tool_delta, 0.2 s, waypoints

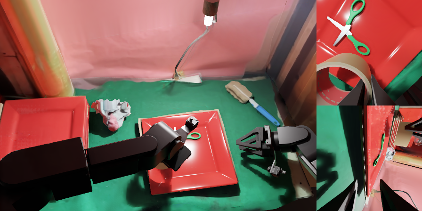R 253 876 446, -91 39 10, -40 -91 -6, 36. L 42 831 379, 16 98 15, 72 -1 -69, 10. Camera 925, 0 83 56, 100 0 0

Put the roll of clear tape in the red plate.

R500500500500500500499 L538544509498500516490
